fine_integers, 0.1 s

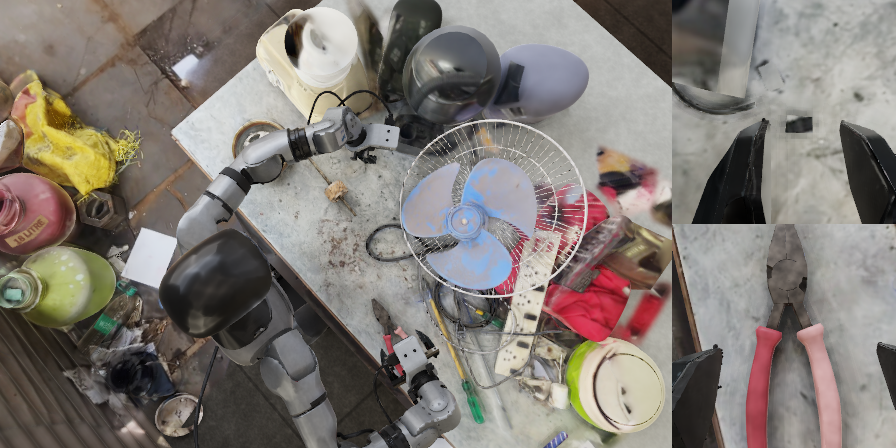R 162 -281 58, 14 57 -81, 97 -23 1, 79. L 411 73 42, 30 -39 -87, -77 -63 1, 34. Camera 150 -93 938, 9 11 -99, 75 -66 -1
16173,-28066,5840,-20962,-16651,-6866,7949,41138,7265,4173,25626,-12075,6684,3435

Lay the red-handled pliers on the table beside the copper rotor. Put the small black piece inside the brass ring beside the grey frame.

15887,-28056,3987,-20982,-16603,-6619,7980,41253,7306,2970,25646,-12173,6669,3290
